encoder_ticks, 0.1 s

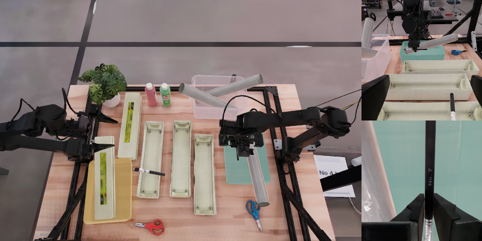R joints -8 83 51 -59 0 -96, 34 -234 67, 0 0 -100, 3 100 0, 7. L joints 0 24 45 -38 -1 2, -6 247 304, -1 -96 -28, -100 2 -3, 80. Camera -301 16 1025, 43 0 -90, 0 -100 0
1960,2996,2633,1382,2042,950,7,2046,2319,2556,1616,2041,2069,80

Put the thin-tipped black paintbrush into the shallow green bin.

1956,3008,2592,1437,2043,912,0,2046,2319,2556,1616,2041,2069,80
